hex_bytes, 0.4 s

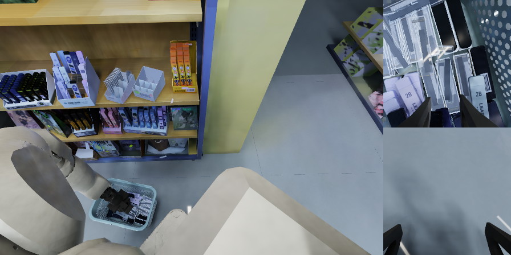R 553 1104 11, 55 63 55, 78 -13 -62, 89. L -346 1081 183, 32 93 -20, -53 0 -85, 30. Base. Head 40 58. Camera 1156, 0 84 54, 100 0 0

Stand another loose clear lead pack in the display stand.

8008008008008008000317D380E889800800800A71800800800800800
